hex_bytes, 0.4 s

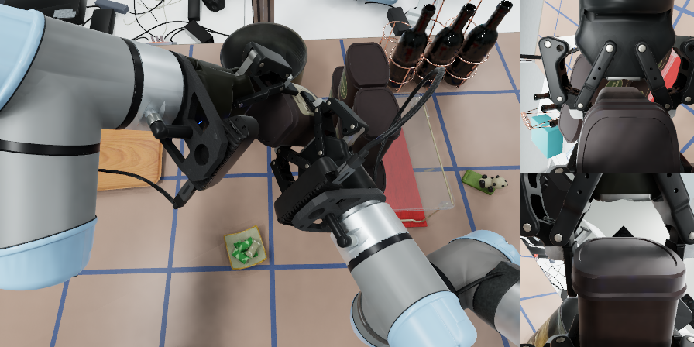R 30 395 275, -40 12 91, 61 -71 36, 65. L 6 368 264, 62 70 37, -60 72 -36, 71. Camera 804, -3 91 42, 100 4 0

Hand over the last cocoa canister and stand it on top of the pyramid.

800800800800800800B6381A80278B8017F9801015
